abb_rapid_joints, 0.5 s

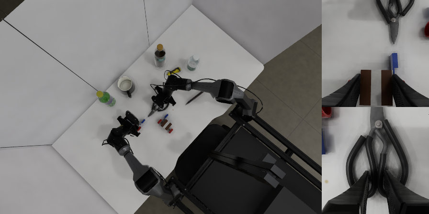R joints 30 126 -99 19 60 -69, 381 -25 15, -3 32 -95, 100 -1 -4, 20. L joints -7 116 -87 -32 62 98, 411 172 47, 4 -48 -88, -100 -4 -3, 44. Camera 245 132 1233, 10 -10 -99, -73 -69 0
T_ROB_R: MoveAbsJ [30.0,126.0,-98.6,18.8,59.9,-69.4], vmax, fine, tool0;
T_ROB_R: g_MoveTo 20.3;
T_ROB_L: MoveAbsJ [-7.1,115.8,-86.8,-31.6,62.3,98.3], vmax, fine, tool0;
T_ROB_L: g_MoveTo 43.9;

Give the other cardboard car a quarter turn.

T_ROB_R: MoveAbsJ [29.8,126.3,-99.0,19.4,58.5,-69.3], vmax, fine, tool0;
T_ROB_R: g_MoveTo 15.7;
T_ROB_L: MoveAbsJ [-6.9,115.9,-86.8,-32.0,62.4,98.8], vmax, fine, tool0;
T_ROB_L: g_MoveTo 39.6;
